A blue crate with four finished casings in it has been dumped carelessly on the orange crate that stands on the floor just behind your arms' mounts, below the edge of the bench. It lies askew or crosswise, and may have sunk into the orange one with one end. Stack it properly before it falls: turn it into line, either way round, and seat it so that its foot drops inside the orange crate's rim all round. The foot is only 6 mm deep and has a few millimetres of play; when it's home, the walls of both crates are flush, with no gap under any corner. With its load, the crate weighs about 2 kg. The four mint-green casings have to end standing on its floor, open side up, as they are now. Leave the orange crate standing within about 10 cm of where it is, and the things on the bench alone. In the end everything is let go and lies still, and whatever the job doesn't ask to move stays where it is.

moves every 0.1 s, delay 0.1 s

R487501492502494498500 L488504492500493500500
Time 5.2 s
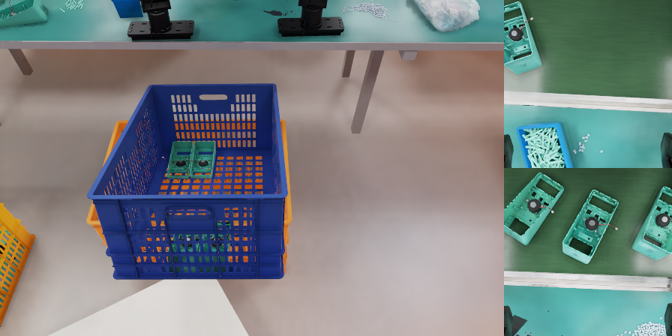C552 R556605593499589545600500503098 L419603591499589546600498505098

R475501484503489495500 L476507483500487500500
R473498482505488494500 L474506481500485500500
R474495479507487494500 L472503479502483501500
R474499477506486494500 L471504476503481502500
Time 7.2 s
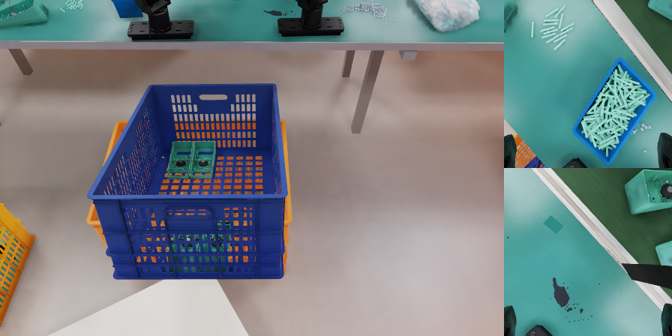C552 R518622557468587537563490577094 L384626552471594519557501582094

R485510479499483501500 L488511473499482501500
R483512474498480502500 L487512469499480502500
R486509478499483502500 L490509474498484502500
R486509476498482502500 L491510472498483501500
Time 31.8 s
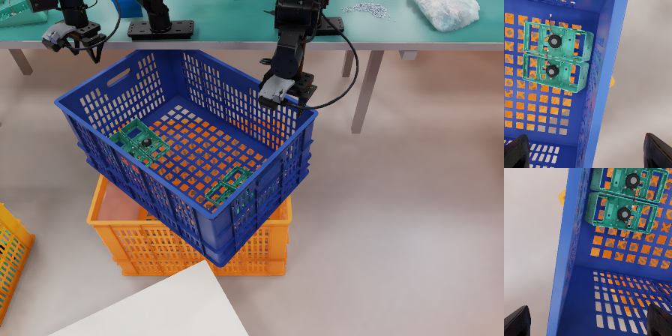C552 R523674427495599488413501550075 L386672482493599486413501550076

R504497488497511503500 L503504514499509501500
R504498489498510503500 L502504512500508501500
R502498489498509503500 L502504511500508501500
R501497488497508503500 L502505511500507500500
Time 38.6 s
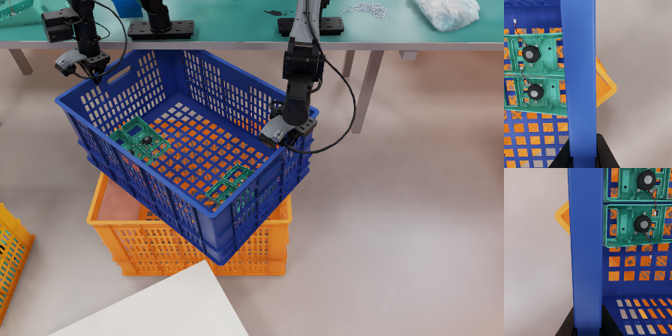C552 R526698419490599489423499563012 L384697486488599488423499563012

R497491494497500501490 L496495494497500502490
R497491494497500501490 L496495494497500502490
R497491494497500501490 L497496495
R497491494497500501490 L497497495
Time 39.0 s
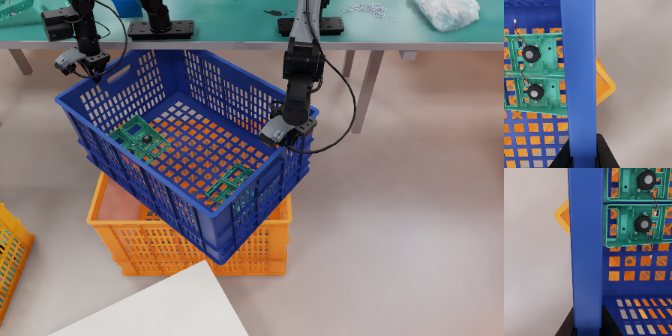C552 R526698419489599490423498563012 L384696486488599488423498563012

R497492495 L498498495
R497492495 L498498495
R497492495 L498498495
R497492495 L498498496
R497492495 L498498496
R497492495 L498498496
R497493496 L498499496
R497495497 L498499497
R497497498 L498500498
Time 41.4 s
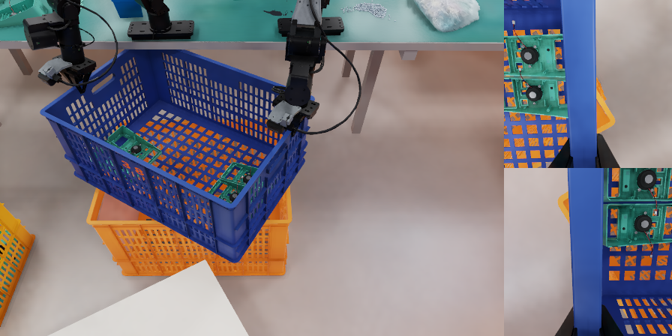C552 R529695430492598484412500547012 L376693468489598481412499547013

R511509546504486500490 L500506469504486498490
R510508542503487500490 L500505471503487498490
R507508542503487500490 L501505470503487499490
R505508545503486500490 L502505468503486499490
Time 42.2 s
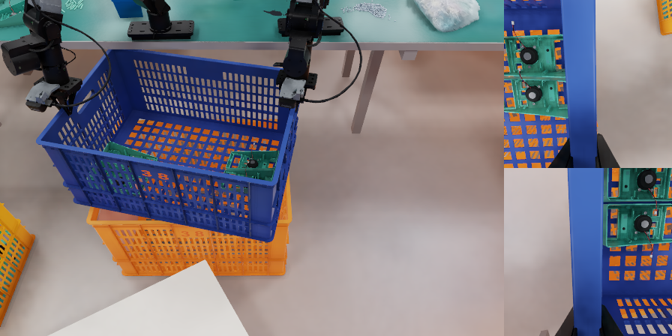C552 R531695454497598482402500518012 L374693444494598479402498519013

R502510529503492500490 L506507484503492499490
R503509525503493500490 L507507488503493499490
R502507523503494500490 L507507489504494498490
R502507524503494500490 L508506488504493498490
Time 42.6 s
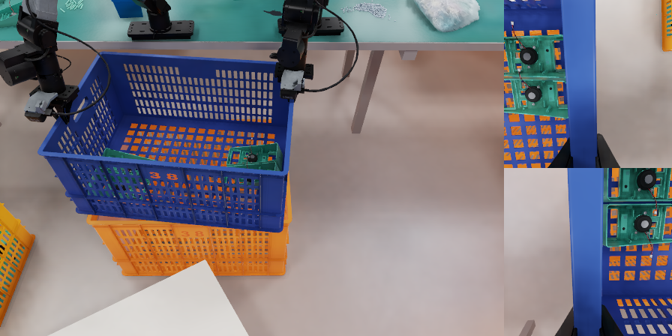C552 R530695461498598482400500510012 L375693437496598479401498510013

R503506520503494499490 L508507491503494498490
R504507518503496499490 L508508495503496498490
R504507517503496499490 L507509497504496498490
R505508517503496499490 L508508496504496498490
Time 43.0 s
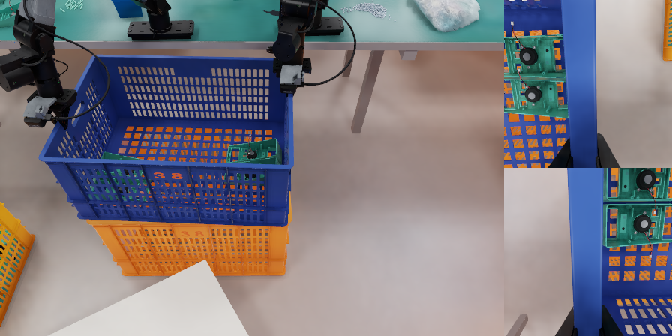C552 R530694465499598482400500504012 L376693433497598478400498505013

R505507516503496499490 L507508496504496498490
R505507515503496499490 L507508497504496498490
R505507513503498499490 L506508500504497498490
R506508510 L505508503503499498490
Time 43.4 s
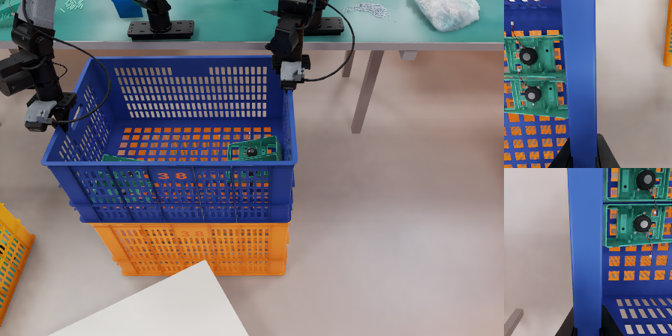C552 R529693468500598482400500500012 L377693430498598479400498501013

R506508507 L504508505503499498490
R506508507 L504508505503500498490
R506508506 L504508505503500498490
R506508506 L504508505504500498490
R506508506 L504508505503500498490
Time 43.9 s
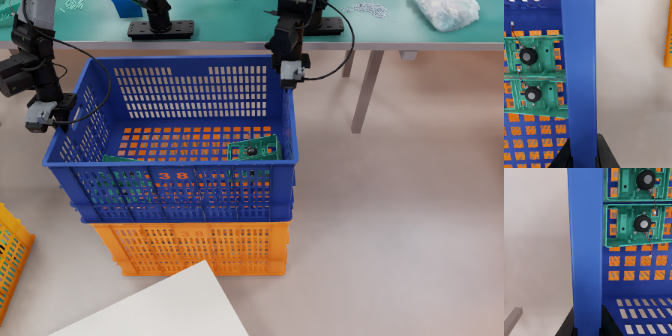C552 R529694469500599483400500500012 L377693430498598479400498500013

R505507505 L502506505
R504506503 L501503505
R503505502 L500501504
R502504501 L500501503
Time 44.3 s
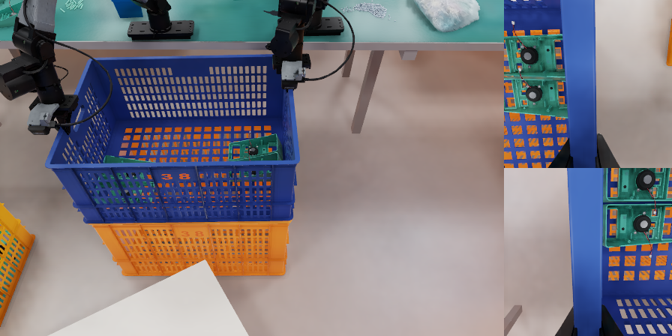C552 R530695470500599484400500500012 L378694431499598480400499500012

R502502502 L500501502
R502501502
R502501501
R502501501
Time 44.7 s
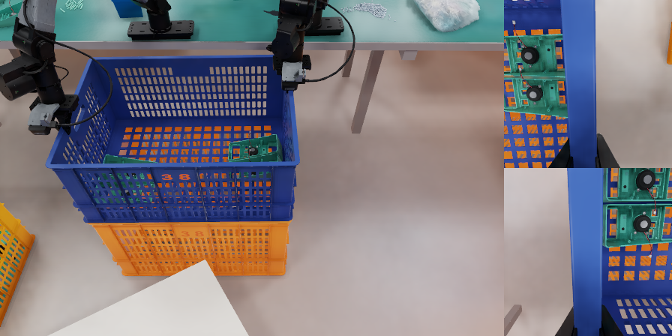C552 R530695470500599484400500500012 L378695431499598481400499500012

R502501501
R502500501
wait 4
R501502502 L500502502
R500503503 L500504505501500500490
R499505505501500500490 L501506506
R499506506 L501507507
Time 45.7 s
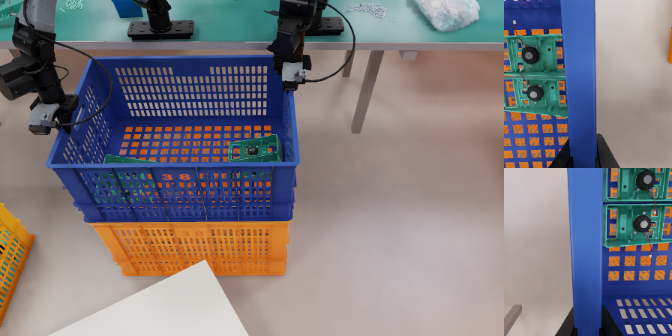C552 R530696470499599484400499500012 L378695431499598481400499500012

R499505506 L501507507
R499504506 L502506507
R499503505 L502506506
R499503505 L502505506
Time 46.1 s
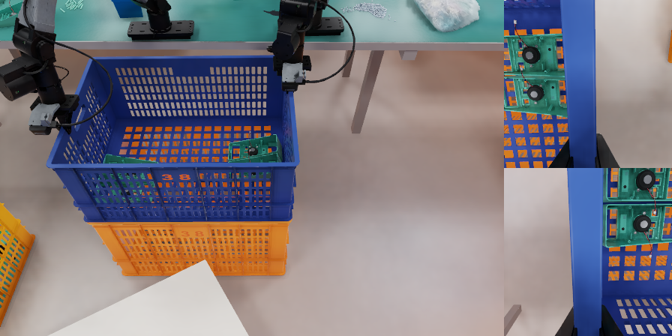C552 R530696470499599485400499500012 L378695432499598482400499500012

R499503505 L502505506
R499503504 L502505506
R499502504 L501504504
R499501502 L501502502
hold
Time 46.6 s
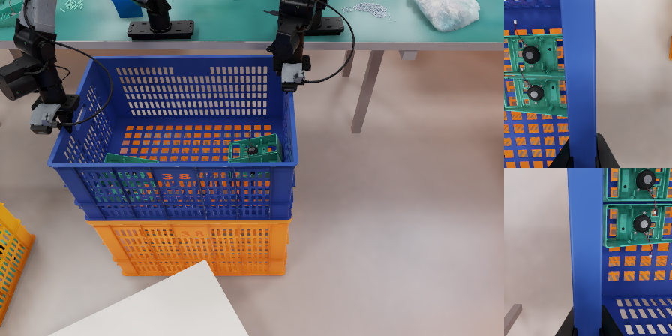C552 R530697471499599485400499501012 L378696433499598482400499500012

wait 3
R500501500 L501502499
R500503499501500500490 L502504499501500500490
R500504499 L502506498
R500505499 L502507498
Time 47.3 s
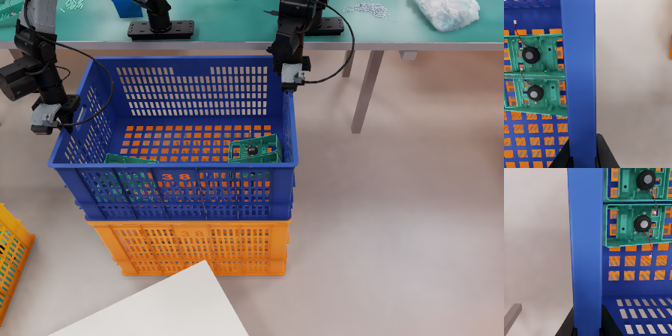C552 R530698471499599486400500501012 L378698434499598483400499500012

R501503498 L502505498
R500501498 L502501497
R501500498 L502500497
R501499498 L502500497
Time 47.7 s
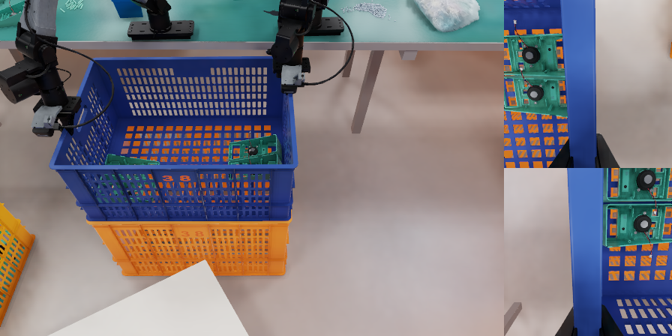C552 R530699472500599486400500501012 L378699434499599483400499500012

R501499498 L502500497
R501499498 L502500497
R501499498 L502500497
R500500498 L502500497
R500500498 L502500497
R500499498 L502500497
R500499498 L502500497
R500499498 L501500498
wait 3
R499500496 L500500496
R499501493 L501500493
R499502493 L501501493
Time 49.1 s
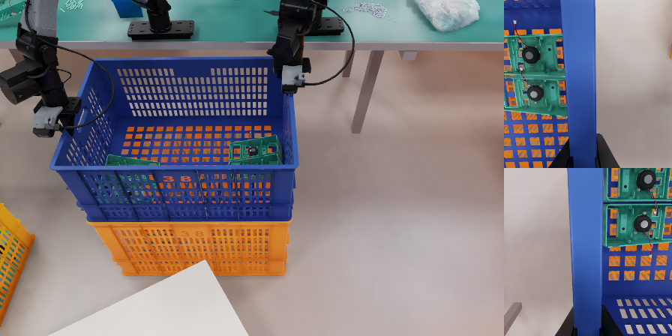C552 R530699471500599486400500500012 L378699432499599483400499500012

R499503495 L501501496
R500504499 L500502502499500500490
R500505501 L501503504
R500506502499500500490 L501504505
R500507504 L501504506
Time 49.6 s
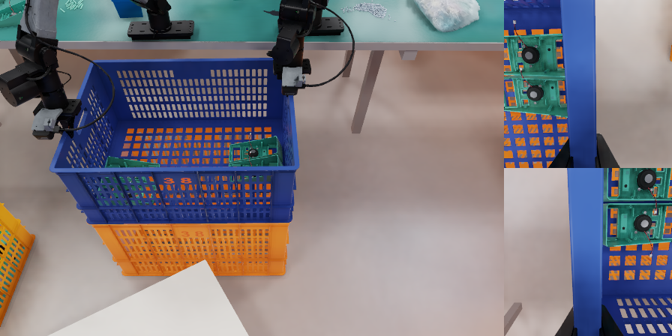C552 R530699470500599486400500500012 L378699432499598483400499500012

R500506504 L501504506
R500505505 L501504507
R500505505 L501504507
R500505505 L501504507
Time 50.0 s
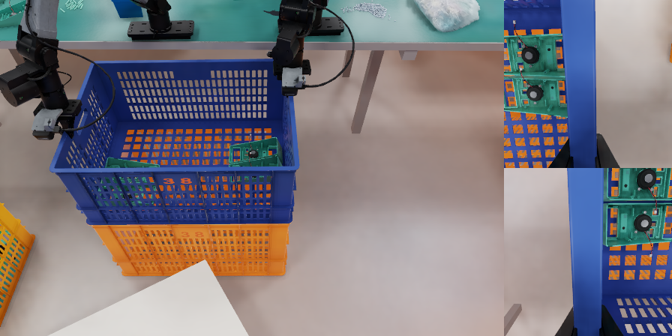C552 R530700470500599486400500500012 L378699431499598482400499500012

R500504505 L501503507
R500504505 L501503507
R500504504 L501503507
R500504504 L501503507
R501503503 L501503507
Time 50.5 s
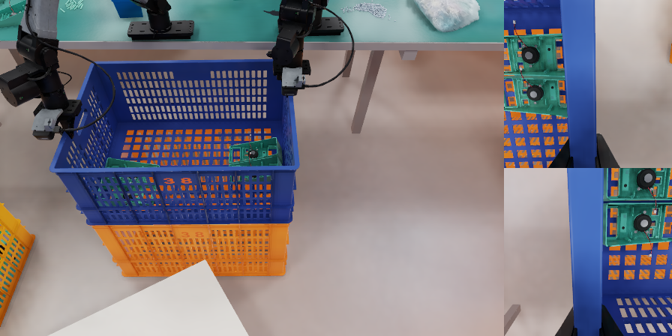C552 R530700471500599485400500500012 L378699431499598482400499500012

R501502502 L501503507
R501502502 L501503507
R501502502 L501503507
R501502502 L501503507
R501502502 L502503507
R501502502 L501503507
R501502502 L501503507
R501502502 L501503507
R501502502 L501503507
R501502502500501500538 L501503507500500499538
R501502502500501500538 L502503507500500499538
R502503506501501499525 L502503509501499499525
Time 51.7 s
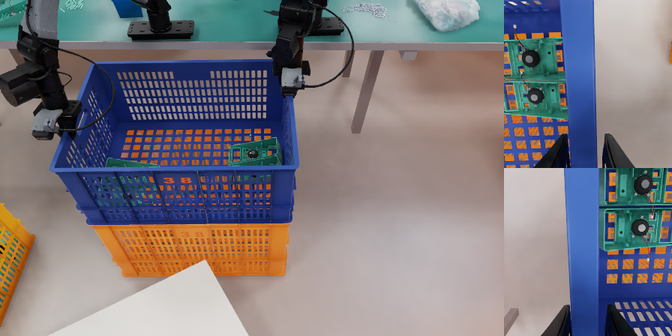C552 R529700469498598482400498500049 L379699430499598479400500501049

R503503509503500498500 L499503512503498500500
R503503509503500498500 L496501509
R504503509503500499500 L495500507
R504497508502500499520 L496494507501498501520
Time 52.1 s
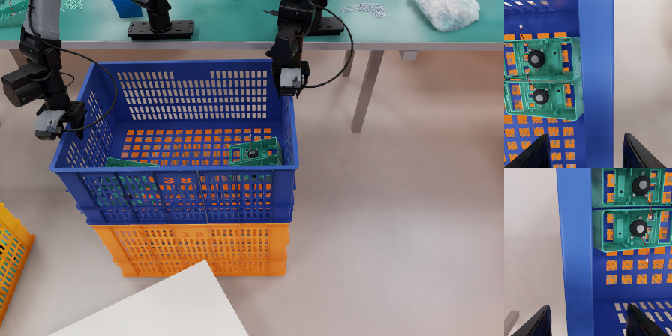C552 R529700469499599483400499501049 L380700431501598480400501501049

R503491509502500499520 L496489508501499501520
R502480505500500500510 L496480507501500501509
R499471500497499501500 L497474506
R498459498496500501500 L497463508
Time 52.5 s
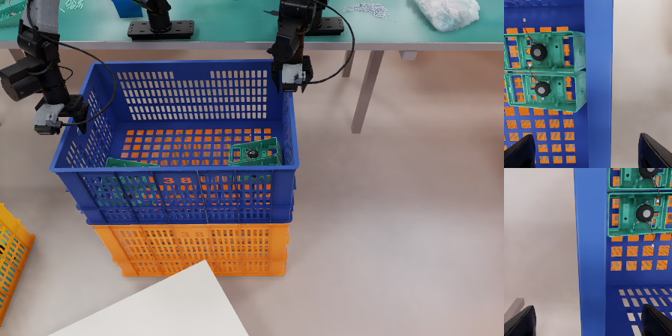C552 R531696474501599489400501501068 L381695434502598482400501500069

R496449497495500501500 L495453509
R494460489493499502500 L493465504
R493475482492499503500 L492481498497500503500
R497489488495498501500 L493496496
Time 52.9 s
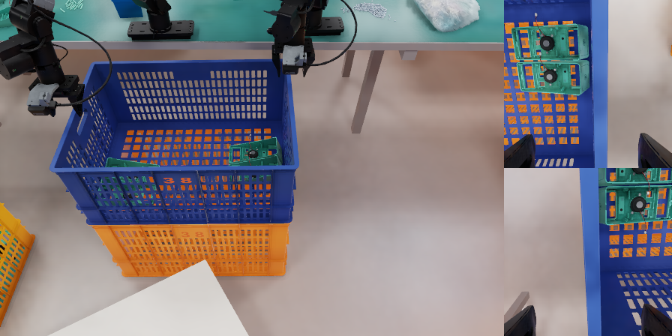C552 R531685475500599487400500503068 L381683437501598481400501500069

R498493492497498501500 L494500497
R498493491497498501500 L494500497
R498493491497498501500 L494500497
R498493492497498501500 L494500497
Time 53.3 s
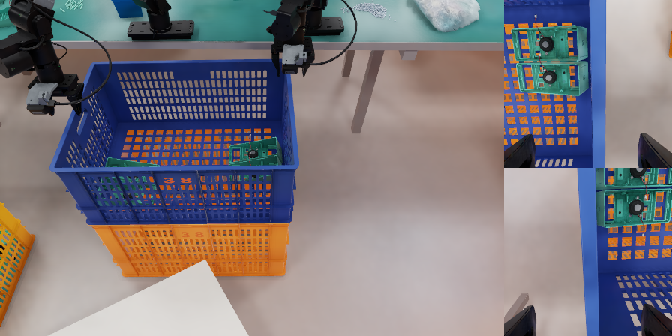C552 R530685475500599487400500502068 L381683437501598481400501500069

R499495494497498501500 L495500497
R500497497 L496500497
R500499498 L497500497
L498501498
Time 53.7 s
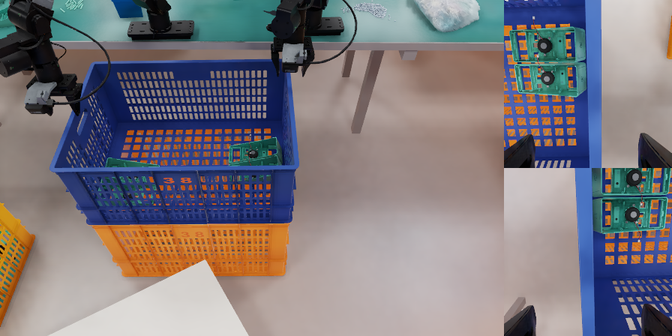C552 R530684474499599485400499501068 L380682436500598480400500500069

L499502500
L500503501
L500503501
L500503501
L501503501
L501503501
L501502500
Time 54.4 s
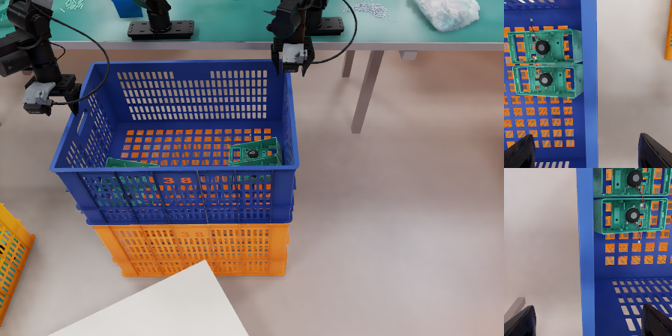C552 R530683474499599485400499501068 L379682436500598480400500500069

hold
hold
hold
hold
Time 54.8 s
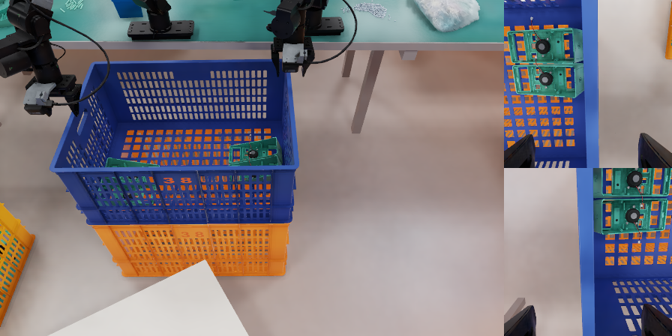C552 R530683474499599484400499501068 L379683436500598481400500500069

hold
hold
hold
hold
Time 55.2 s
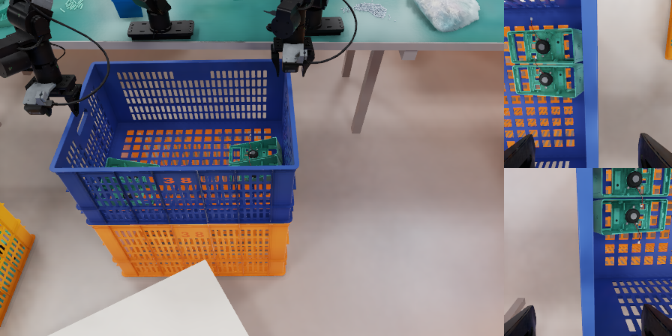C552 R530683474499599484400499501068 L379683436500598481400500500069

hold
hold
hold
hold
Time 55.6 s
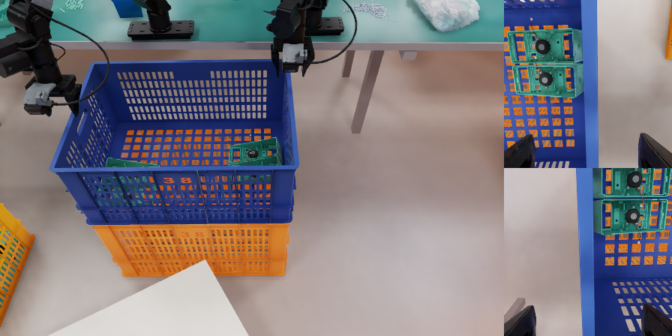C552 R530683474499599484400499501068 L379683436500598481400500500069

hold
hold
hold
hold
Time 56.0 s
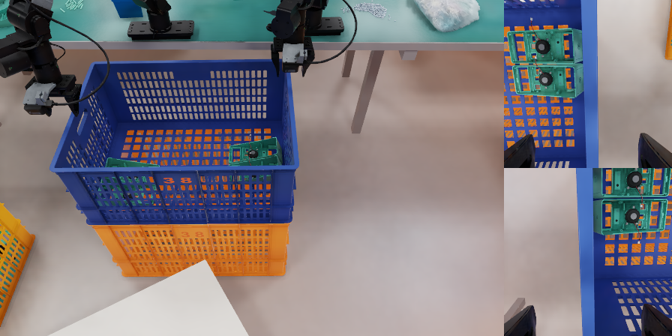C552 R530683474499599484400499501068 L379683436500598481400500500069

done
